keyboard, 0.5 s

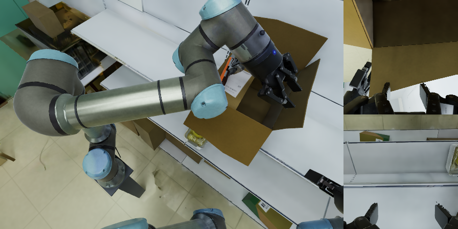R 443 536 67, 29 88 38, -78 -1 62, 87. L 319 376 268, 74 56 -37, 54 -18 82, 51. Camera 1172, 0 87 49, 100 0 0

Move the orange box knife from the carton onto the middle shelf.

L> a4 f18 w18 k5 q13 j10 x1
